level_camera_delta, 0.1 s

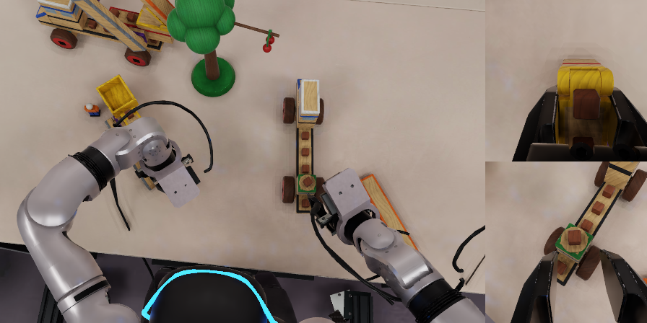R 131 794 167, -40 66 64, 85 0 53, 33. L -125 878 199, 14 97 -22, -83 0 -56, 31. Camera 917, 0 96 27, 100 0 0

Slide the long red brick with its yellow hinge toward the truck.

R500491497501499501502 L500500500500500500469
